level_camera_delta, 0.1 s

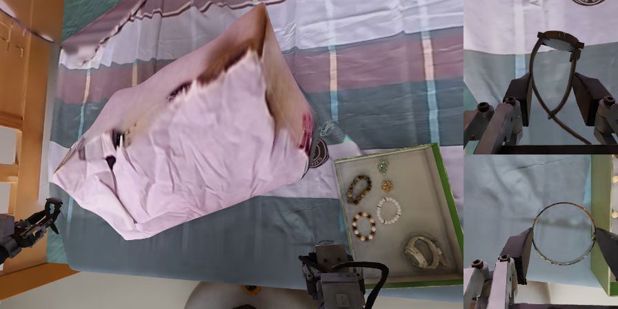R 28 604 -135, -4 96 26, 99 1 10, 59. L -716 599 -65, 7 82 57, 99 0 -12, 38. Camera 703, -28 95 13, 96 28 0

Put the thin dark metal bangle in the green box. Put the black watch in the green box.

R558492494497497498487 L542467468500505499487
